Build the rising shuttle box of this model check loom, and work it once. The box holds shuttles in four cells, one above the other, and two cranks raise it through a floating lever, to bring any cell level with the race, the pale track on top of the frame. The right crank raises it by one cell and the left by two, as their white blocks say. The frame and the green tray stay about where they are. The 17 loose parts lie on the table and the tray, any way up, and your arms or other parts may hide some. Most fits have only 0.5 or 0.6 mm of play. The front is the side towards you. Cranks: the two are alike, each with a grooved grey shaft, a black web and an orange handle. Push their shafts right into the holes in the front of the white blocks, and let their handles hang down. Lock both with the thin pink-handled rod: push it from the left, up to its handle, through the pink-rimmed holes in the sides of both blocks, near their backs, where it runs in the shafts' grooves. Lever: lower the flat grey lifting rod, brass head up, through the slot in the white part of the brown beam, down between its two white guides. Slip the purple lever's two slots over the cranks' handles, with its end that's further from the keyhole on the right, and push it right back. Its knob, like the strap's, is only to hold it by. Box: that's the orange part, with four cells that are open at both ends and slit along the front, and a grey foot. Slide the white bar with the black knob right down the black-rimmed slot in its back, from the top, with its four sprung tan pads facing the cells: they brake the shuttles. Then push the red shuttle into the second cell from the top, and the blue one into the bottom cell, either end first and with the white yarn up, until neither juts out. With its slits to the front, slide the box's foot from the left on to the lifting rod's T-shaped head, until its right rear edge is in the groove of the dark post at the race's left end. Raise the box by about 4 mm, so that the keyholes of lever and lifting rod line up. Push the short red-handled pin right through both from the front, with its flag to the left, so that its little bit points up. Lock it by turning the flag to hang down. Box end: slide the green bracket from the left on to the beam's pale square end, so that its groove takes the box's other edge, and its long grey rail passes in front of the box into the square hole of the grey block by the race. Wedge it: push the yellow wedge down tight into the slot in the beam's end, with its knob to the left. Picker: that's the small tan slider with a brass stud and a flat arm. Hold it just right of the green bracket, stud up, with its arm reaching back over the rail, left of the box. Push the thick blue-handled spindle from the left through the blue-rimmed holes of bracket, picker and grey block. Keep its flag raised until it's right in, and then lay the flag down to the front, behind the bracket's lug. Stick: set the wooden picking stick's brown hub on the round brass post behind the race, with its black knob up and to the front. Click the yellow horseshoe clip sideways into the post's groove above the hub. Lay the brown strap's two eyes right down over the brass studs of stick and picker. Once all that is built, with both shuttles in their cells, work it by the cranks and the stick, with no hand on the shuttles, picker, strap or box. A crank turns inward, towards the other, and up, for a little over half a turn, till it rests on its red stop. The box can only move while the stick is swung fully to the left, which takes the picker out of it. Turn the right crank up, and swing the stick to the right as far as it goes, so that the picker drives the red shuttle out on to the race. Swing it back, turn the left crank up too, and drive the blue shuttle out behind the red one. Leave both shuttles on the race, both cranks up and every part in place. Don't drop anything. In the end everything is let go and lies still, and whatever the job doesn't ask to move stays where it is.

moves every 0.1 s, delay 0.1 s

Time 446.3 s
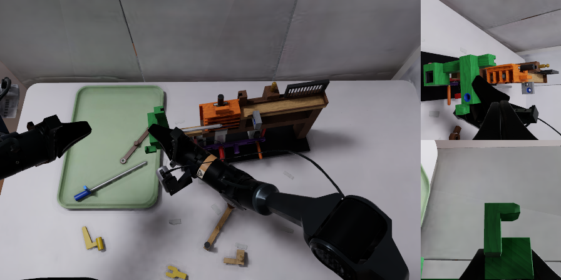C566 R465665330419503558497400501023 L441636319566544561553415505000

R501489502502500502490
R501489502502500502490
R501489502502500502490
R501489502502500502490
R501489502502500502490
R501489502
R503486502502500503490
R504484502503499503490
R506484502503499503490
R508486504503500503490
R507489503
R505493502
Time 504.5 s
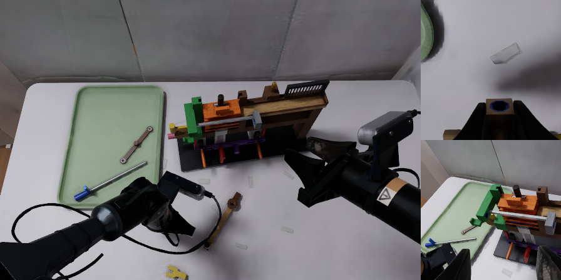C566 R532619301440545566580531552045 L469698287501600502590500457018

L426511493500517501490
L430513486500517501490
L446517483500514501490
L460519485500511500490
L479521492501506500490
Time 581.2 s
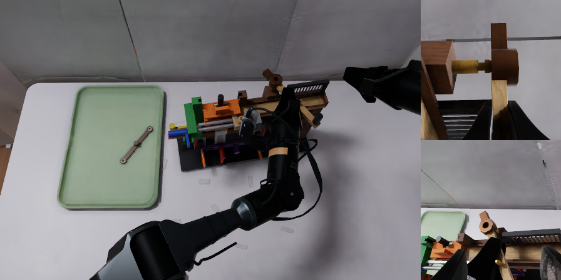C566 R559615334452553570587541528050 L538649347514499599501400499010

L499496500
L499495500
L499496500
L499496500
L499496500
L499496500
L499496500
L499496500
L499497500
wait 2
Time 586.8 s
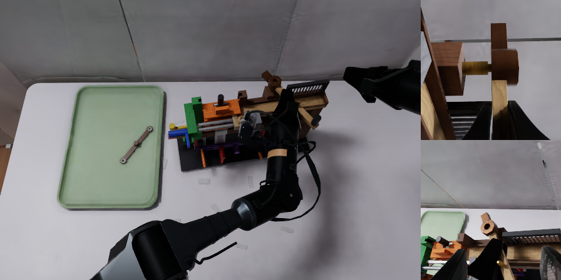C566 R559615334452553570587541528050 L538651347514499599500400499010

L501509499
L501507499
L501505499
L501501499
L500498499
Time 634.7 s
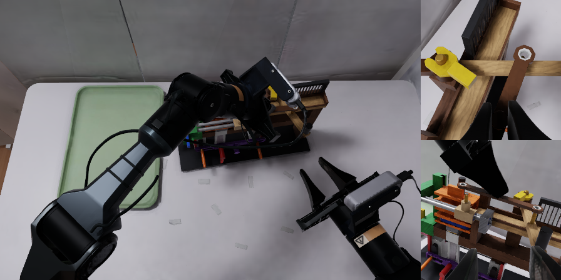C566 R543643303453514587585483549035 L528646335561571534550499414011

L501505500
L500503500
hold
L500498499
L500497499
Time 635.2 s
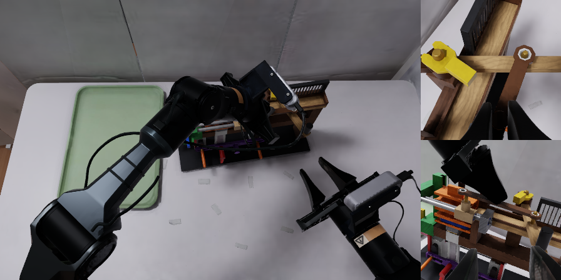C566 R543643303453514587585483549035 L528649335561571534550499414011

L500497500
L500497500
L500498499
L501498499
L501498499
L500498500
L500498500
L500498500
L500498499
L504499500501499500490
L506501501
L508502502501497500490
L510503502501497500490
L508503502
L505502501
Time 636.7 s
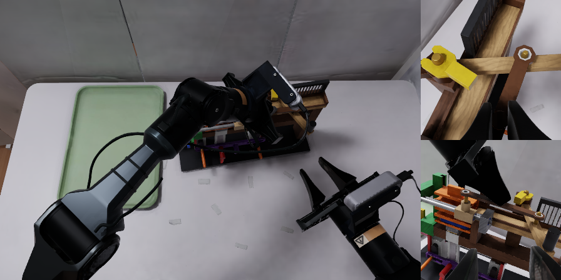C566 R543643303453514587585483549035 L530649336560571536552500415011

L501498500
L499494500
L500494500
L500495500
L500496499
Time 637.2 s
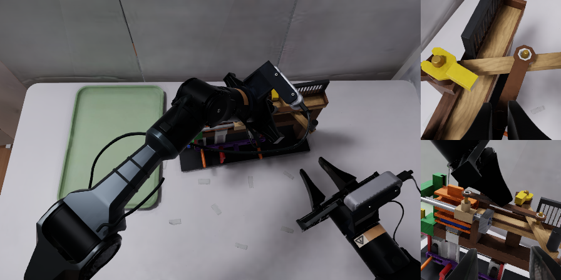C566 R543643303453514587585483549035 L530649336560571537552500415011

L499497499
L499497499
L499497499
L499498499
L499498499
L499498499
L499498499
L499498499
L499498499
L500498499
hold
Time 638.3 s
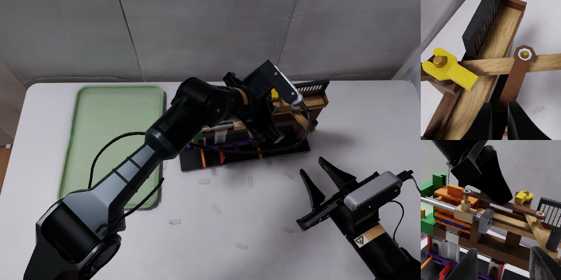C566 R543643303453514587585483549035 L530649336560571537553500415011

hold
hold
L501500499500500499508
L501501499
L501503499
L501506500
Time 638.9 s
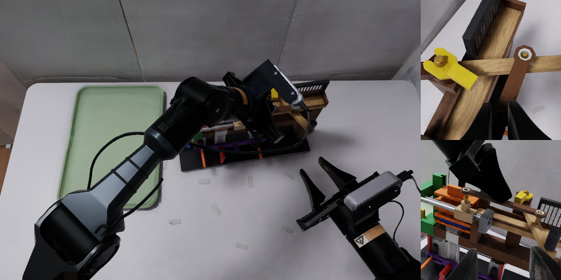C566 R543643303453514587585483549035 L530648336560571537553500415011

L502506500
L502505500
L502503500
L502503500
L502503500
L502503500
L502503501
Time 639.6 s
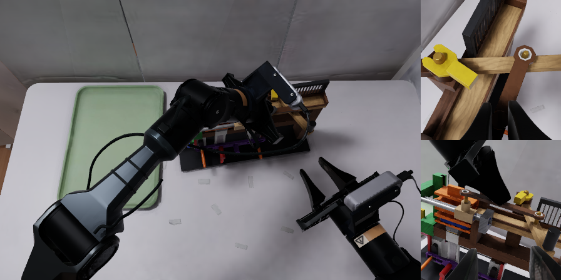C566 R543643303453514587585483549035 L530649336560571537553500415011

L502502500
hold
hold
hold
hold
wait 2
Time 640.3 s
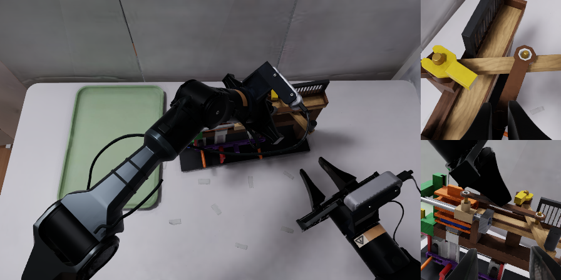C566 R543643303453514587585483549035 L530649336560571537553499415011

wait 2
L501508501
L503515502499500502500
L503511500
L504505498
L502497496501501500500
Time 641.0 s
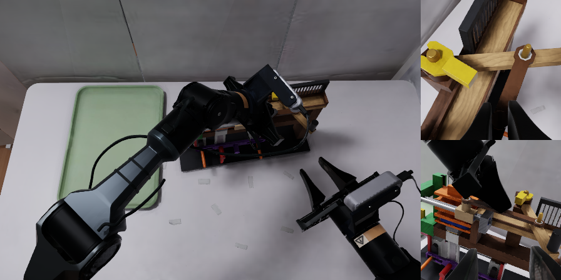C566 R543643303453514587585483549035 L530652336560571537553499415011

L502493495
L500494496
L499495497
L499498498
L499500500
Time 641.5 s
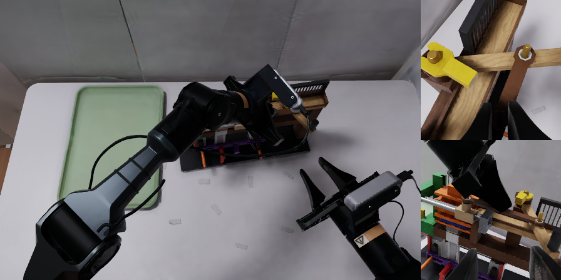C566 R543643303453514587585483549035 L530651336560571537553500415011

L499502501499500501500
L500504501
L500501499
L500499497
L501498498
L501498498
L501499498
L500501498
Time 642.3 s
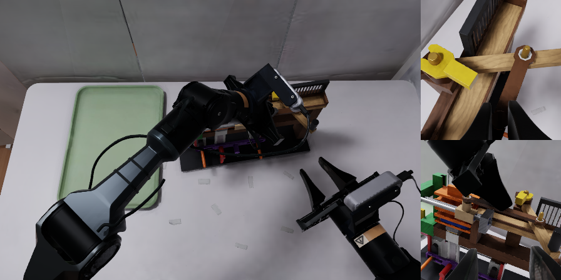C566 R543643303453514587585483549035 L531651336560571537553500415011

L499499498
L499496499500500500500
L499497499
L499497499
L499497499
L499497499
L499497499
L499497499
L500497499
L499498499
L500498499
L500498499
L500498499
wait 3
L500500499
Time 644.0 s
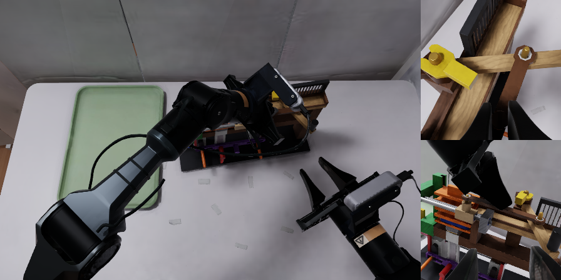C566 R543643303453514587585483549035 L530650336560571537553500415011

L500501500
L501504500
L501508500
L502510500
L502510500
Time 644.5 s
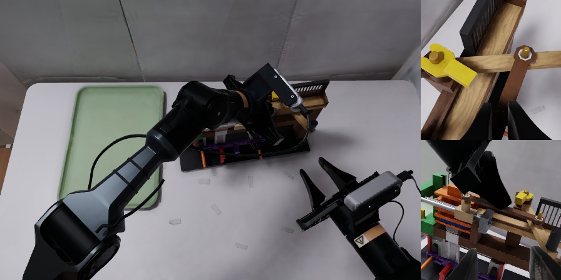C566 R543643303453514587585483549035 L530651336560571537553500415011

L502507500
L502503501
L501500501
hold
hold
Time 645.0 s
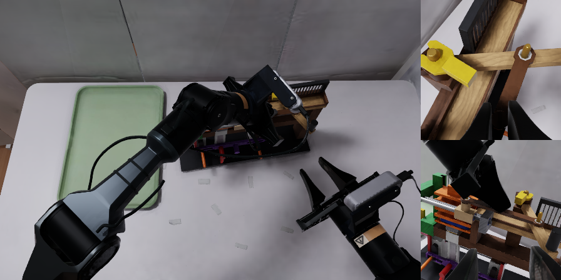C566 R543643303453514587586483549035 L530651336560571537553500415011

hold
L501502500
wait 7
L501508502
L502515503499500501500
L502513501
L502509499
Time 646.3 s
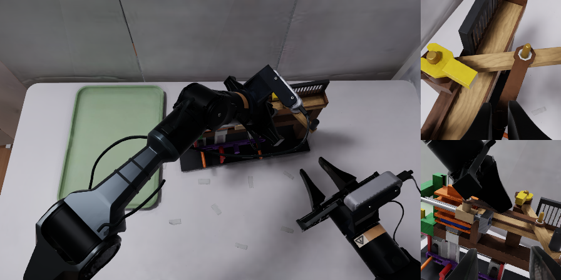C566 R543643303453514587586483549035 L531652336560571537553500415011

L501504497500500500500
L501501496
L500501497
L498502498
L498504499
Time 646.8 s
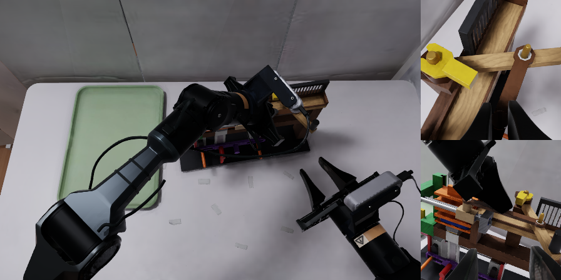C566 R543643303453514587586483549035 L531652336560570538553500415011

L498506500
L499507501499500501500
L499510501498500502500
L499507499
L499505498499500501500
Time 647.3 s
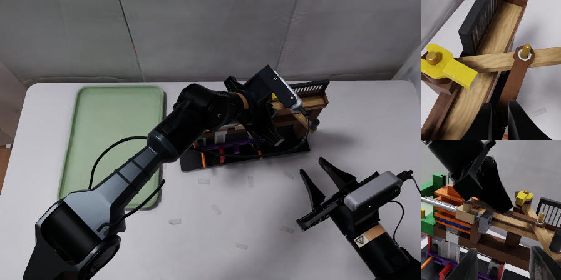C566 R543643303453514587586483549035 L531652336561570538553500415011

L499506498
L499507498
L499507498
L499507498
L499503498
L499499499
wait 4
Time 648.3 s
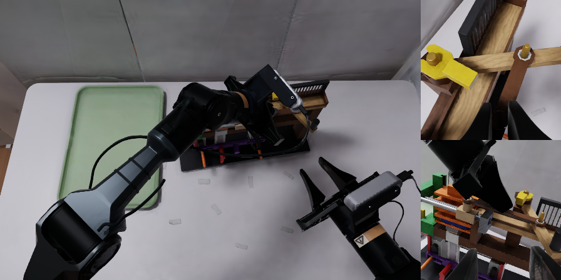C566 R543643303453514587586483549035 L531652336561570537552500415011

hold
hold
hold
hold
hold
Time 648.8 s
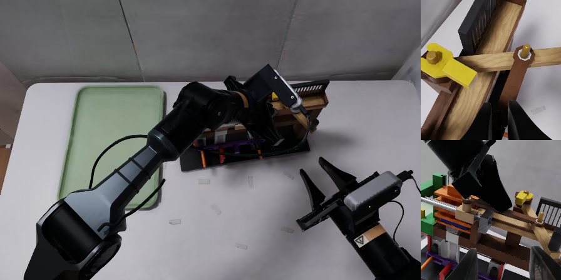C566 R543643303453514587586483549035 L531652336560571537553500415011

R501498510495501497500 L500500500501500500523
R501496520489503495500 L500501500501500500523
R503498529482505493500 L489492495500500500512
R505506532477506491500 L477483491
R509510531473506490500 L471481470502506506500
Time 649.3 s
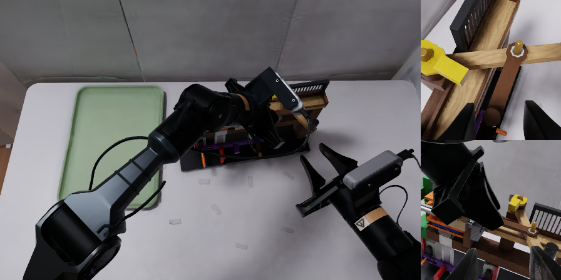C566 R543639309456524587586483548035 L530652334560572536552499414033

R511512529470507491500 L470482452504513510500
R512512522471506492500 L470494439506519515500
R512511517472505493500 L472504432507523517500
R512510511475505494500 L470517434507525520500
R511509508476504495500 L466524439507525522500
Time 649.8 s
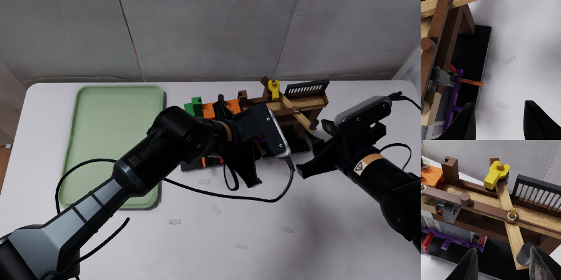C566 R546641321468558575588489546035 L520647311554580526532510406033

R512508505478504495500 L463535454506523525500
R512508503478504496500 L462543467507522527500
R512508501478503496500 L461547482507520529500
R512508500478503497500 L461549491507519531500
R508513501482502497500 L461546499507518531500
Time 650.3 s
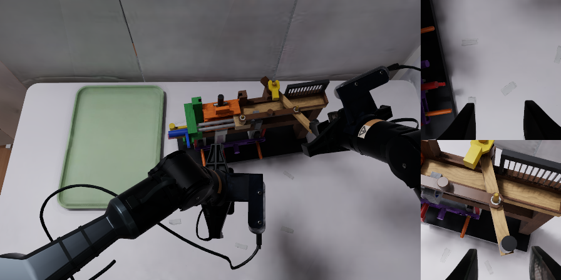C566 R550641324476579557590495544035 L506662293530594518493521402033

R504518503487502498500 L461548503507518532500
R502516502492501499500 L460545506507518533500
R502510500495501500500 L460541508506518533500
R503506499497501500500 L460535510506519533500
R502504499 L460531510506519533500
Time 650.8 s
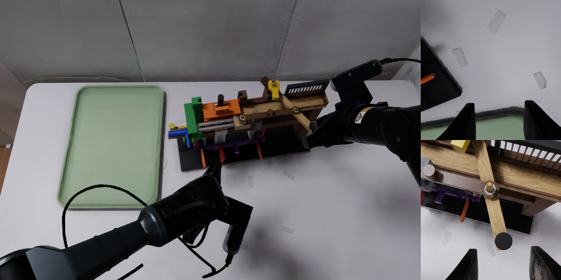C566 R551645325478585547590499543035 L493680294493597524461519410033

R502504499 L464525512506519533500
R502504499 L468521514506520532500
R502504499 L478516519507521531500
R502504499 L486514523508523530500
R502504499 L506511530510525527500
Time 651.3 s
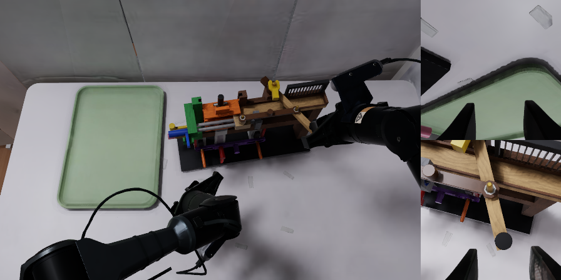C566 R551645325478585547590499543035 L482689298462584538432503426033

R502504499 L524508537512526523500
R502503499 L546505539512525515500
R502502499 L559503539512523509500
L567501535512521505500
L570501532512520503500
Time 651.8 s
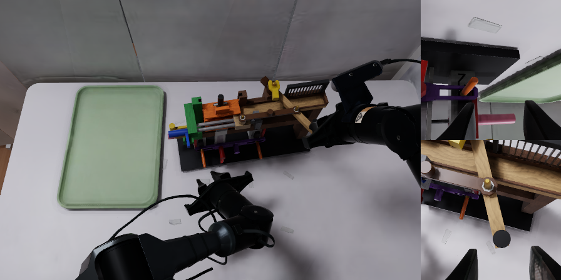C566 R552646325479586546590499543035 L498694313462567564412495453033

L569502528513520502500
L568503525513520501500
L557504522512517501500
L548504519510515502500
L529505520507510502500
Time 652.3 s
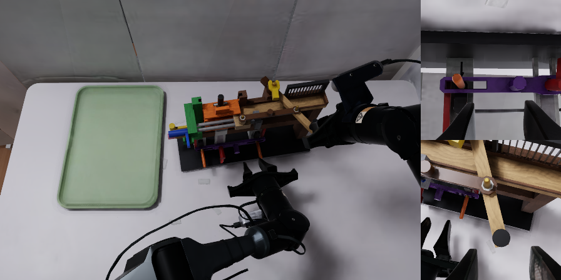C566 R552646325479586546591499543035 L525697323480554582403500476033

L515506521504507502500
L505504517502504502500
L500502512
L497500509
L497499507
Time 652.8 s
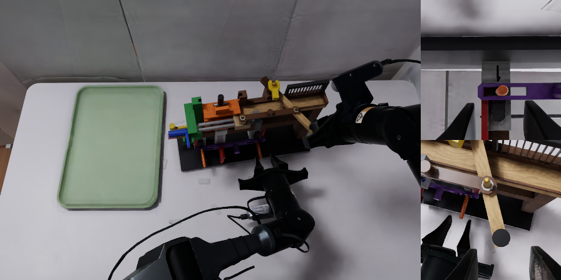C566 R552646325479586546591500543035 L531699328486550585401500483033

L498499506
L498499506
L498499506
L498499506
L498499506
L498499506
L499500505
L499500503
hold
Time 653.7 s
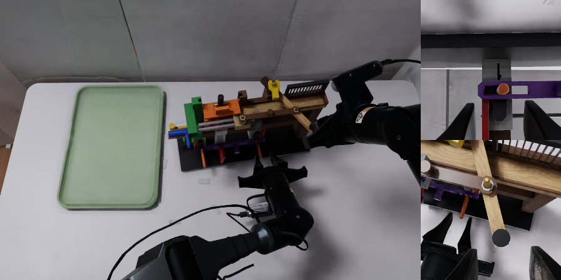C566 R552646325479586546591500543035 L531699329486550586401500484033

hold
R499505503
R497510506
R496514508
R496516509
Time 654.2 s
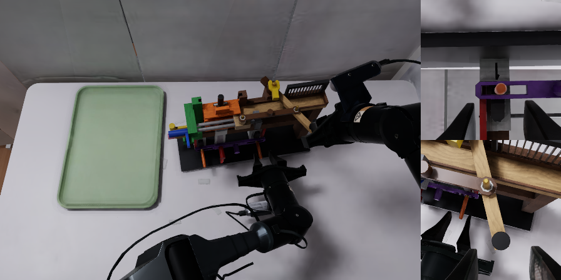C566 R552647326479587545591500542035 L531699329486550585401499484033

R495517508
R494517508
R495512506
R497507503
R497504500
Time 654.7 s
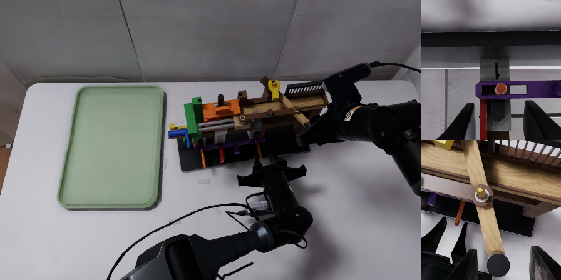C566 R551653329479587545591500542035 L531699329486550585401499484033

R498503500
R498503500
R498502500
R498502499
R498502499
R498502500
R498502499
R498502499
R498502500
R498502500
R498502499
R497502499
R497502499
R498502499
R498502499
R498502500
R498502500
R498502499
R498502499
R497502499
R498502500
R498502500
R498502500
R498502499
R498502499
R498502499
R498501500
R498501500501500500464
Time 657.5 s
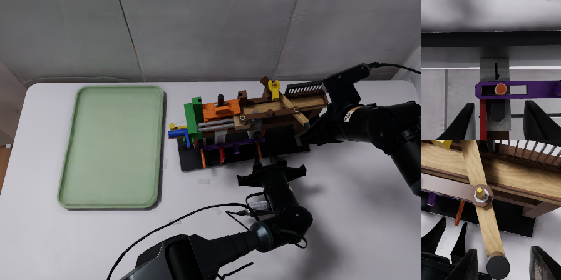C566 R551653329479587545591500542035 L531699329486550585401499484033

R498501500501500500464
R498501499501499500480
R498501499500499500487
R498501499500499500487
R498501499500500500487
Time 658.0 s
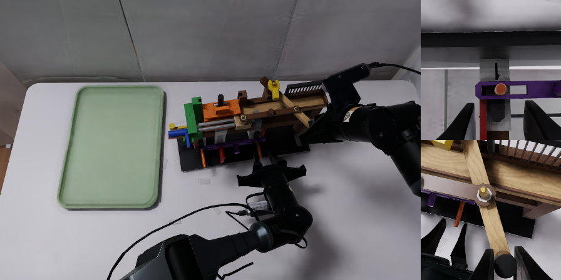C566 R551653329479586546591500542013 L531699329486550585401499484033

R486498491501499500490
R475495484
R464496483
R461497487
R461498492
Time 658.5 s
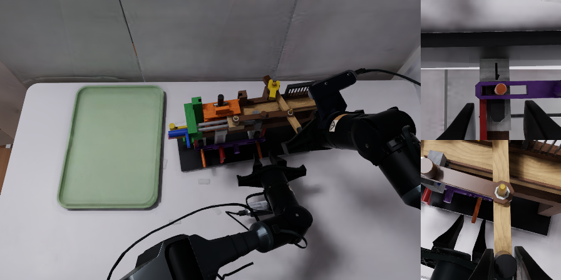C566 R543653325479587545590500543013 L531699329486550585401499484033

R461498495
R461498500
R463498504
R475497504
R480497506
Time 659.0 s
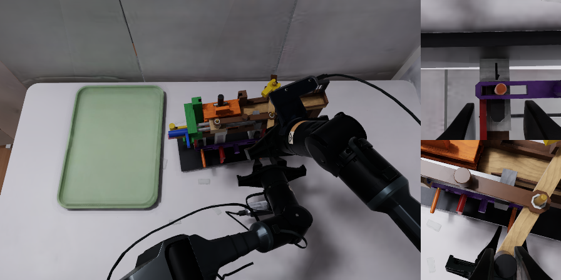C566 R527653323478586545590500543013 L531699329486550585401499484033

R482497506
R483497507
R486498507
R489498506
R491498506
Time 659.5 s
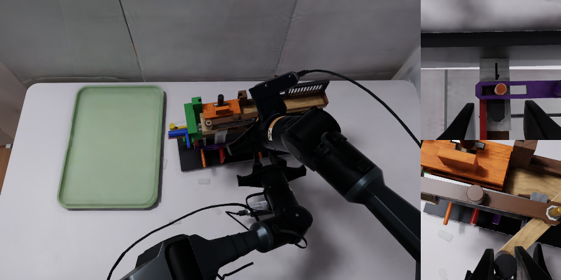C566 R519653325478586546590500543013 L531699329486550585401499484033

R493498505500500499490
R495498504
R497498503
R499498502
R500498501
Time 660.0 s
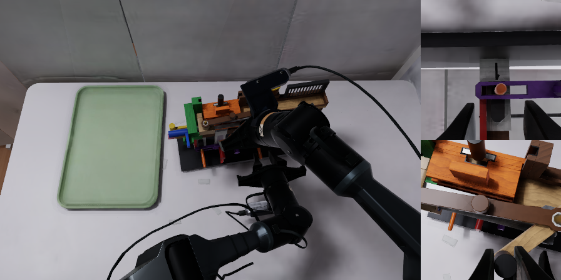C566 R516653326479587545590500543013 L531699329486550585401499484033

R498498502
R496499504
R496499504
R498499502
hold
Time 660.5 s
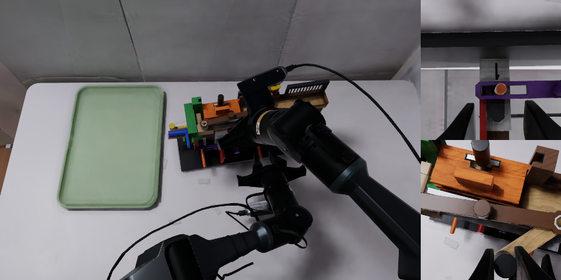C566 R515653327478587545590500543013 L531699329486550585401499484033

hold
hold
L499503505
L499507510
L498509513
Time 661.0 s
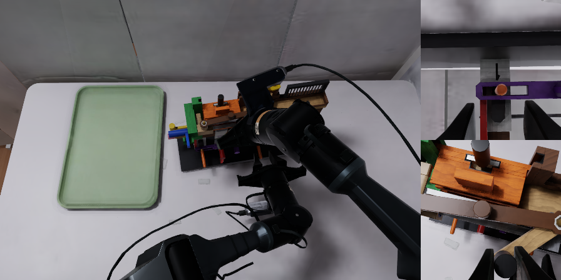C566 R515653327479587545590500543013 L531699330486550586401499484033

L497509515
L497508516
L498508516
L499505510
L500502505
